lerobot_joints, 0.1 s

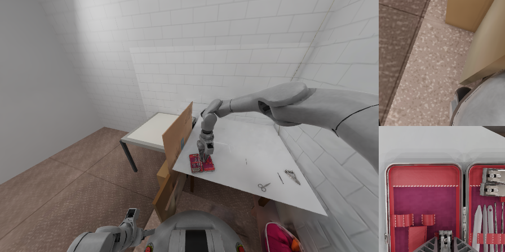R joints 46 -13 -127 -59 -11 50 45, 535 -74 26, 0 1 -100, -12 99 1, 11. L joints 92 8 -9 -129 -7 71 -7, 216 290 -192, 28 -3 -96, 0 -100 3, 119. Base. Camera 45 27 626, 84 0 -55, 0 -100 0
{"right_j1.pos": 46.0, "right_j2.pos": -13.1, "right_j3.pos": -127.4, "right_j4.pos": -59.2, "right_j5.pos": -11.3, "right_j6.pos": 50.0, "right_j7.pos": 45.1, "right_grip.pos": 9, "left_j1.pos": 92.5, "left_j2.pos": 7.8, "left_j3.pos": -9.3, "left_j4.pos": -129.3, "left_j5.pos": -7.1, "left_j6.pos": 71.2, "left_j7.pos": -7.1, "left_grip.pos": 99, "forward.pos": 0.0, "left.pos": 0.0, "turn_left.pos": 0.0}

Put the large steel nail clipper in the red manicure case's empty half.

{"right_j1.pos": 45.8, "right_j2.pos": -12.7, "right_j3.pos": -127.4, "right_j4.pos": -58.2, "right_j5.pos": -11.4, "right_j6.pos": 50.5, "right_j7.pos": 45.0, "right_grip.pos": 20, "left_j1.pos": 92.5, "left_j2.pos": 7.8, "left_j3.pos": -9.3, "left_j4.pos": -129.3, "left_j5.pos": -7.1, "left_j6.pos": 71.2, "left_j7.pos": -7.1, "left_grip.pos": 99, "forward.pos": 0.0, "left.pos": 0.0, "turn_left.pos": 0.0}
